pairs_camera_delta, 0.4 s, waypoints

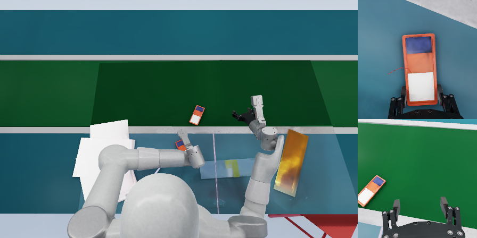R 318 -37 1158, -19 -47 86, 97 -19 11, 71. L 44 201 1238, -11 15 98, 92 -37 16, 52. Camera 1227, 0 -42 -91

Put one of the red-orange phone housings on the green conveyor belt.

L: position x=-1 y=+0 z=+2 rotation rx=-0.1 ry=+0.0 rz=-0.2 grip=-41
